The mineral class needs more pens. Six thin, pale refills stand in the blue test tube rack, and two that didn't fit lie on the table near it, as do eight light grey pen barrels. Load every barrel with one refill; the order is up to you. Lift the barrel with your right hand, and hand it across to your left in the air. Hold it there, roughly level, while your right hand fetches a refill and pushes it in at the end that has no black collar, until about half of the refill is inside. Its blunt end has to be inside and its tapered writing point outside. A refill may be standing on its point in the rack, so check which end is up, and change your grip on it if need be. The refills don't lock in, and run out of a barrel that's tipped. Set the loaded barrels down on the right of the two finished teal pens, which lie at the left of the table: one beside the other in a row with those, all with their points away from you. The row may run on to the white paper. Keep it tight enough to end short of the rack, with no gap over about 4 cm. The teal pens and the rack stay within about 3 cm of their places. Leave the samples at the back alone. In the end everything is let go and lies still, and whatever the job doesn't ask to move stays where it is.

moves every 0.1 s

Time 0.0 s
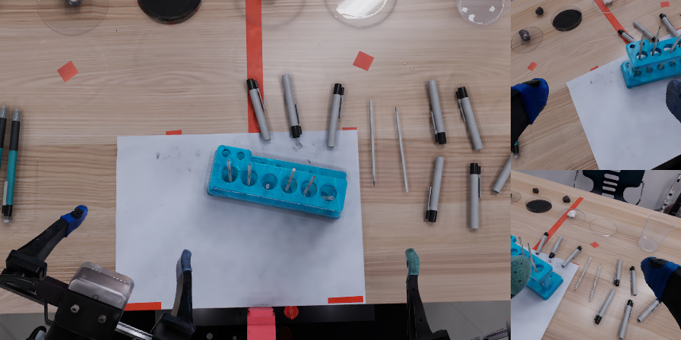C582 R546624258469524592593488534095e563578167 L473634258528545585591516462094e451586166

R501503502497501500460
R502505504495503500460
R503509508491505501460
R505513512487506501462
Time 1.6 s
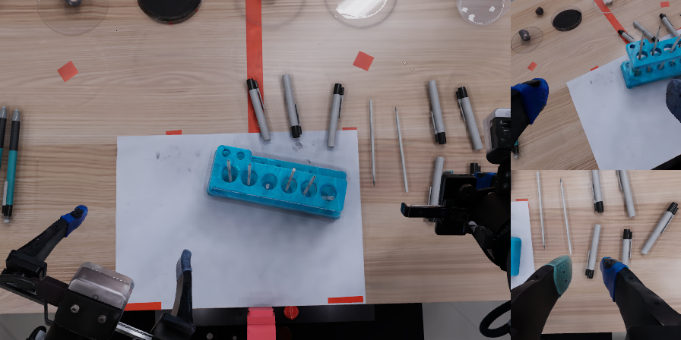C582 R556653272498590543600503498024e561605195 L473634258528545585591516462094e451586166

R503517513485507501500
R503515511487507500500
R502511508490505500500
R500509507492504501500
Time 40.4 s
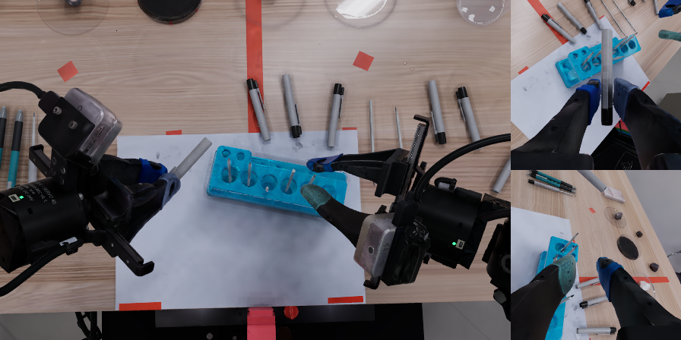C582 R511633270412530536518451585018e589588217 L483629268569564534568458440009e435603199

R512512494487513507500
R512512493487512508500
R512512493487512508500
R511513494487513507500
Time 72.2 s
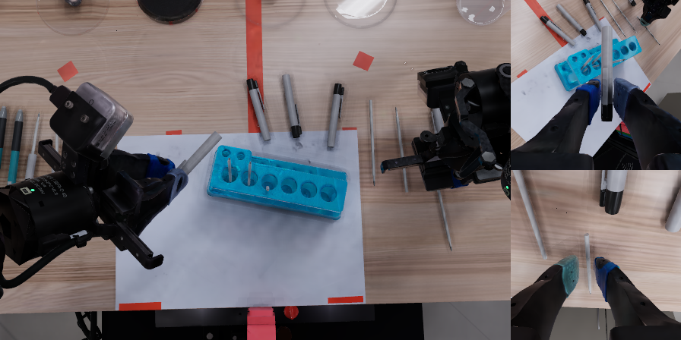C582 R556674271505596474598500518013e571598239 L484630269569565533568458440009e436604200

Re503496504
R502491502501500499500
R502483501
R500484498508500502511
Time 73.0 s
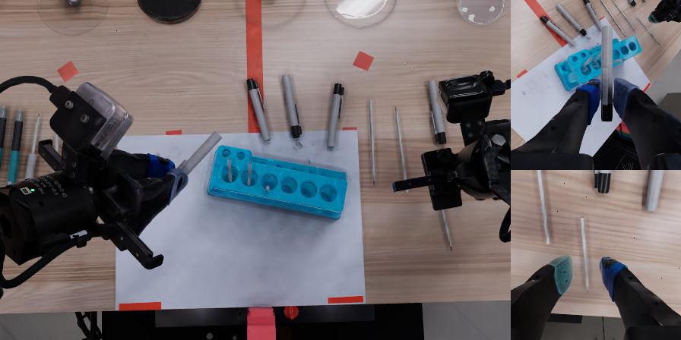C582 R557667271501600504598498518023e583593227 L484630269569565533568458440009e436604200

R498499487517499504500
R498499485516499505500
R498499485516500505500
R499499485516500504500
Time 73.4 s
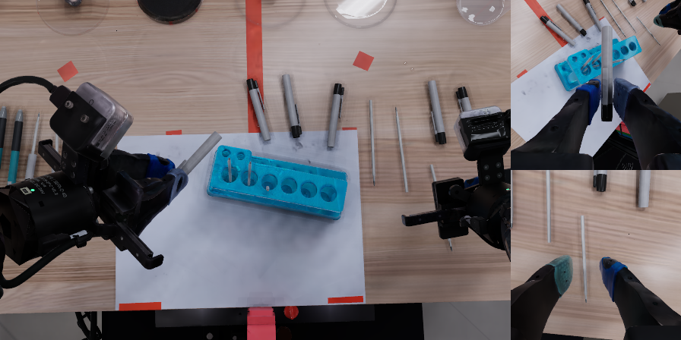C582 R558665270496596528598498518023e589588217 L484630269569565533568458440009e436604200

R497500485516500504500
R498500485515500504500
R499501484514500503500
R500502487508500502500
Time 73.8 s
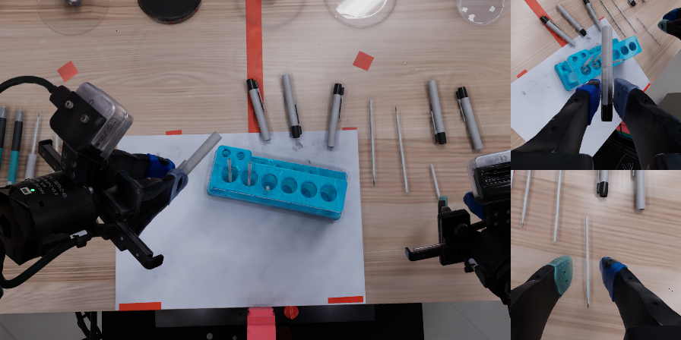C582 R558664267491584553598499519023e591584210 L484630269569565533568458440009e436604200

R500502487507500503500
R501499491513500503500
R501503488509501502500
R500505488504501502500
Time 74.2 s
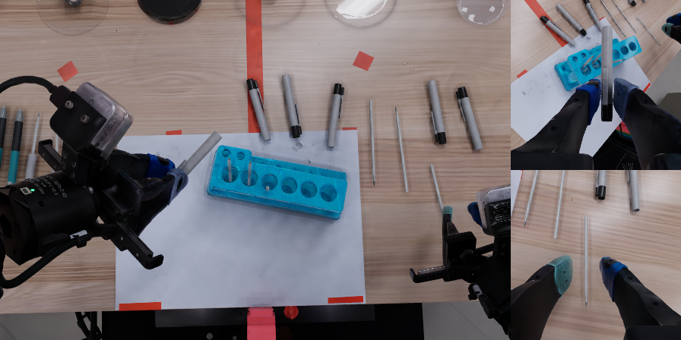C582 R558663265488574566598498519023e591583206 L484630269569565533568458440009e436604200

R498503493
R499503494
R498502496
R498503495
R498503495
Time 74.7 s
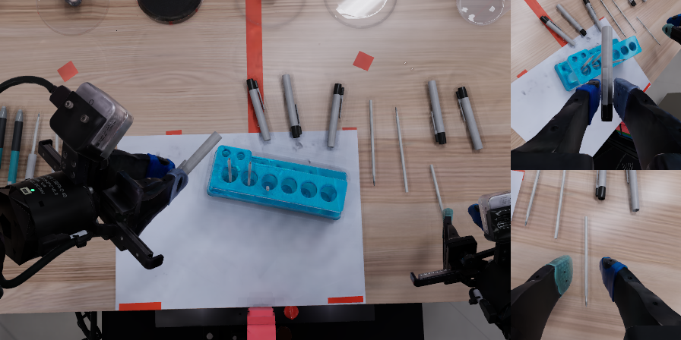C582 R559663264488573567598499519023e591583205 L484630269569565533568458440009e436604200

R498503495
R498502496
R499501498
R500501499
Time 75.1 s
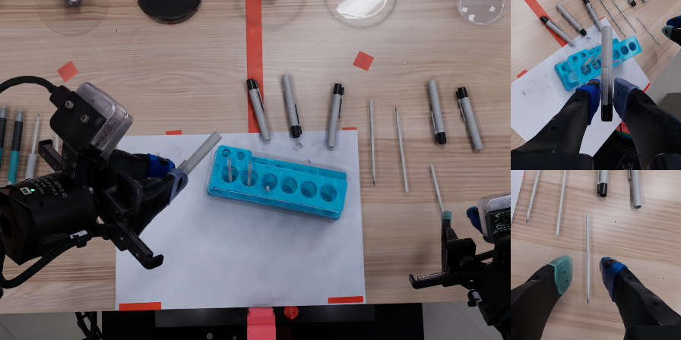C582 R558663263488573567598499519023e591584205 L484630269569565533568458440009e436604200

hold
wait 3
R499509498
R499518496500498500500
R499522497
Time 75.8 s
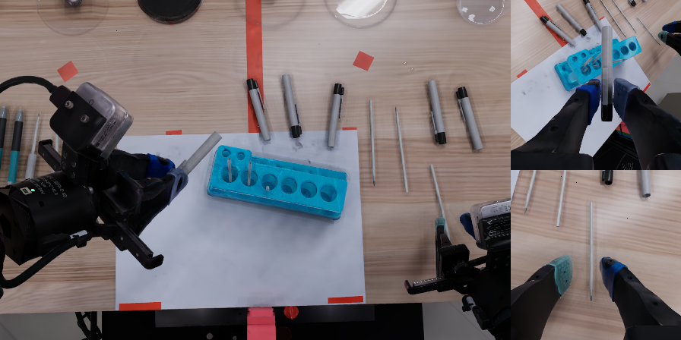C582 R558667262486574566598500520023e589586204 L484630269569565533568458440009e436604200

R502521500
R501514502
R501509502
R500503503501500500477
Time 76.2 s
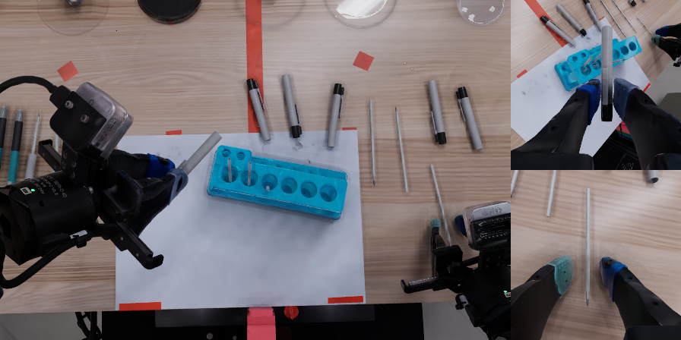C582 R558673262486574566598500520023e586590204 L484630269569565533568458440009e436604200

R499501501501500500477
R499501500500500500490
hold
R499492500
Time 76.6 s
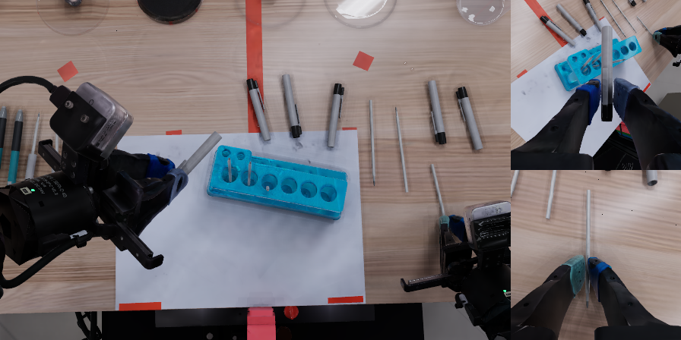C582 R558673262486573567598500520002e587590205 L484630269569565533568458440009e436604200

R499482500500499500500
R498476501504492499499
R497476502508487497499
R495478502510484497499
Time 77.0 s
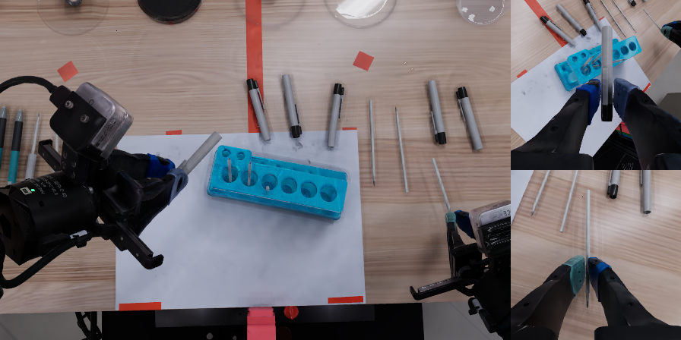C582 R557664263479568570595496532002e590584205 L484630269569565533568458440009e436604200

R494480501510483497499
R496481501510483497499
R495480502510483497499
R496480502510484496499
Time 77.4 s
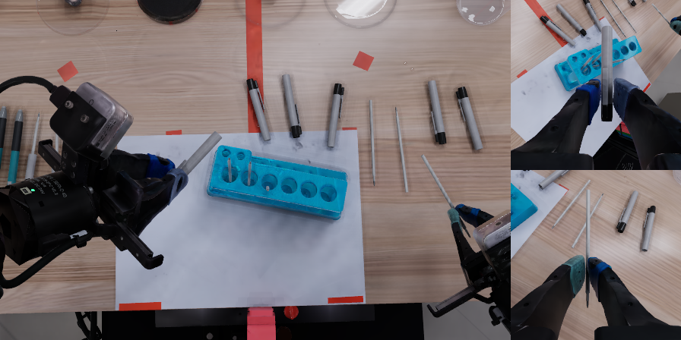C582 R555656264464558573584485553002e593579207 L484630269569565533568458440009e436604200

R495480502510483497499
R494481502510483497499
R494482504510483497499
R492482508511483497499
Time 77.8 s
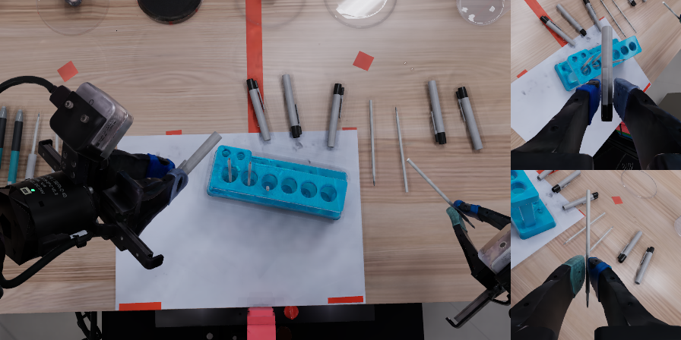C582 R551648265448549570567474569002e595575210 L484630269569565533568458440009e436604200

R491484510511483496499
R488486512511484496499
R486488514511484497499
R483489517512483497499e496513502
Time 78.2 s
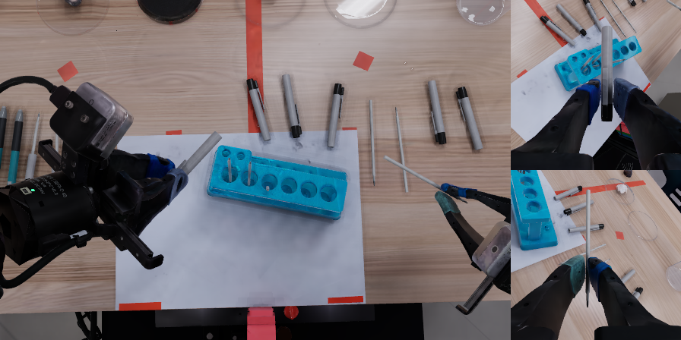C582 R545644268433543561546460579002e595576212 L484630269569565533568458440009e436604200

R481490518512484497499
R482489520512485498499
R481490520512484498499
R481490520512484497499
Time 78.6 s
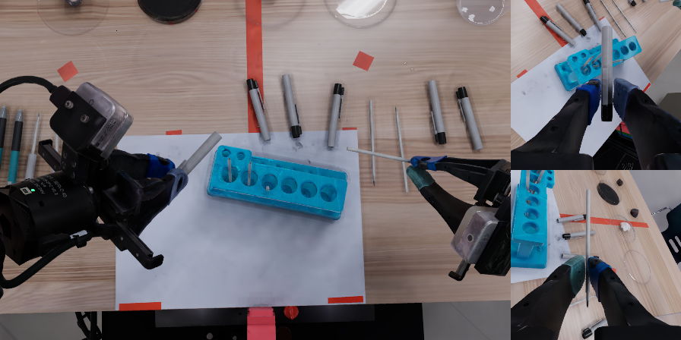C582 R538641274422537551528448580002e593581214 L484630269569565533568458440009e436604200

R481490519511484497499
R481489519511484497499
R481490519512484497499
R481490518512484498499
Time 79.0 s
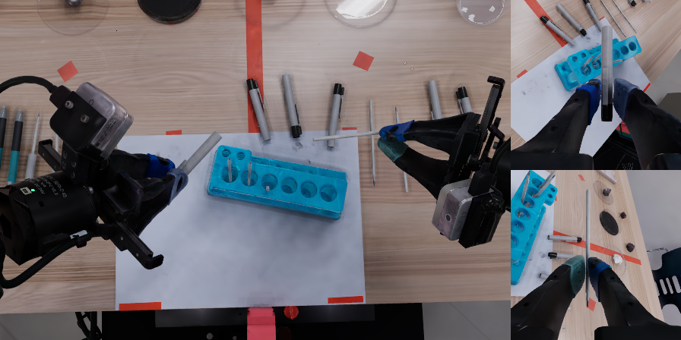C582 R528637281412533534504433574002e589587222 L484630269569565533568458440009e436604200

R481490518511484498499
R481490519511483497499
R481490519512483497499
R481490519512484497499
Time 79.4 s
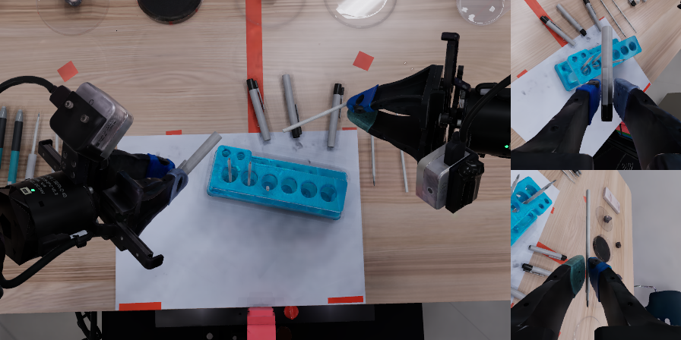C582 R520634287407533516484423562002e583591232 L484630269569565533568458440009e436604200

R481491518511484497499
R481490518511484498499
R482491518511485498499
R490494513507491498499
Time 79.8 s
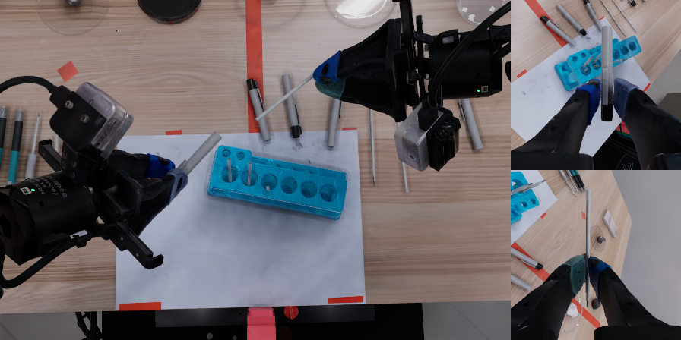C582 R513631292406534501470417547002e575592243 L484630269569565533568458440009e436604200

R491495509506492498499
R490496507507491498499
R487494508507491499499
R492496505504494499499
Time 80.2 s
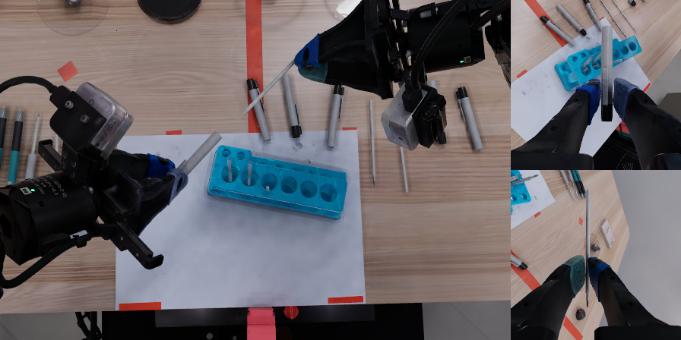C582 R508629295407536492463414535002e570590250 L484630269569565533568458440009e436604200

R495498501
R495499497
R494500495
R495501494
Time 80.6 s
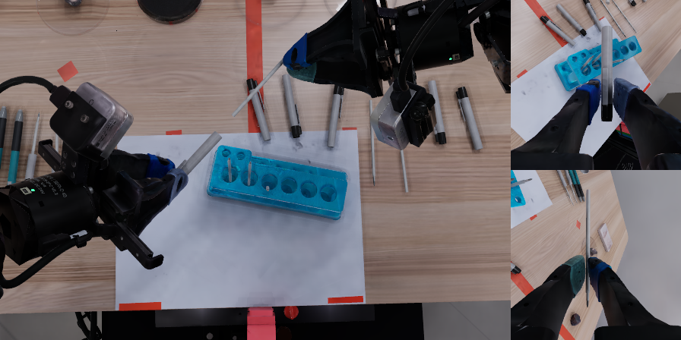C582 R506628294407536491463413534002e569590250 L484630269569565533568458440009e436604200

R496501494
R496501494
R498501496
hold
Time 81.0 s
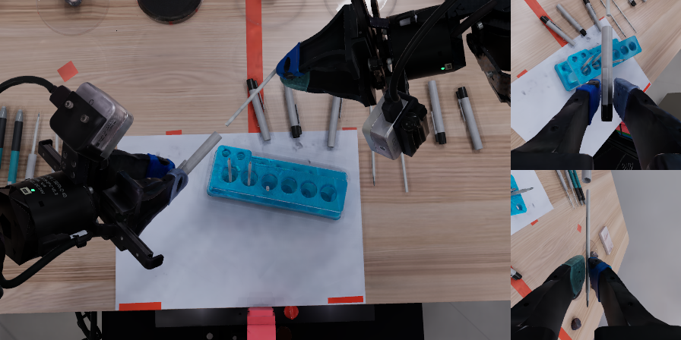C582 R504629292407537490462414533002e570591249 L484630269569565533568458440009e436604200

hold
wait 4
R497500497
R494501495
R495500495
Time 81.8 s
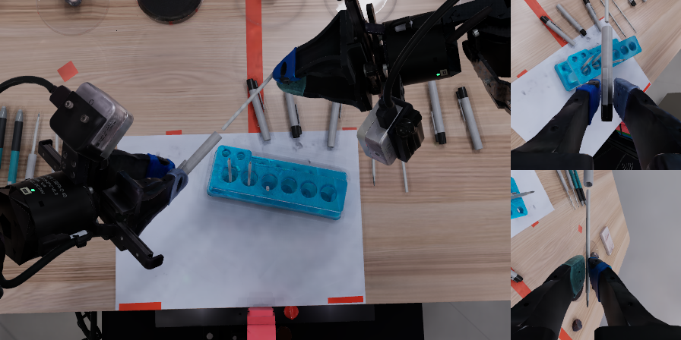C582 R503629291408537491462414534002e571591248 L484630269569565533568458440009e436604200

R496500496
R496500496
R495499495
R495499494
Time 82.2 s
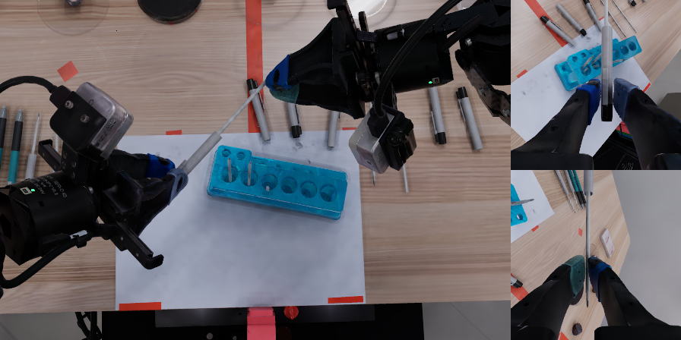C582 R502629289408537491462414534002e571592247 L484630269569565533568458440009e436604200

R496499495
R498500498
hold
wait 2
R495499495
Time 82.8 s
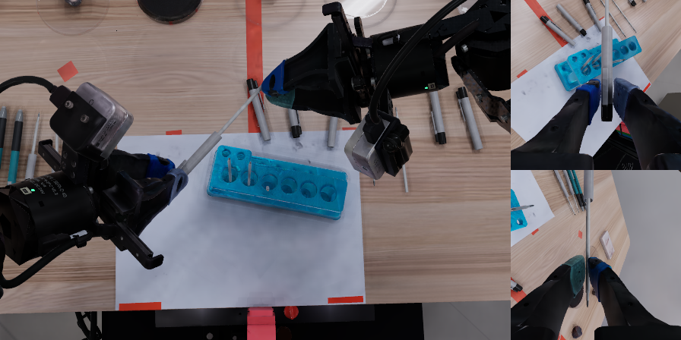C582 R501629288408537491462414534002e572592247 L484630269569565533568458440009e436604200

R491499491
R486499484
R484499482
R485499483
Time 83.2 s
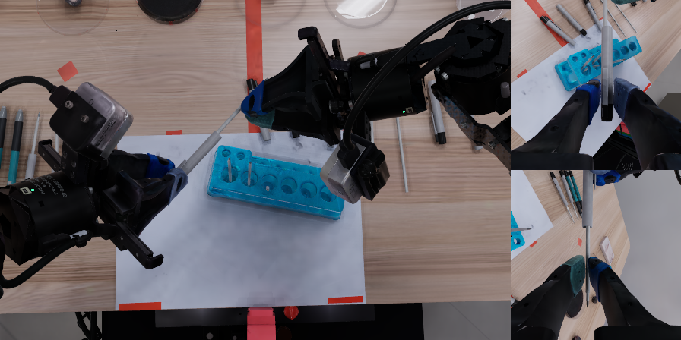C582 R496629283408537491462414534002e573593244 L484630269569565533568458440009e436604200

R488498486
R494499492500499500519
R498499496500499500519
R509497502500500500512
